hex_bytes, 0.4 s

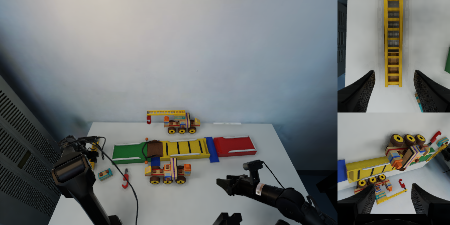R 208 660 275, -59 60 54, -80 -45 -39, 54. L -430 818 446, -2 99 16, 99 0 13, 61. Camera 872, -1 72 70, 100 1 0

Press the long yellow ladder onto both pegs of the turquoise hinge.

80080080080080080076480280189E800800800607
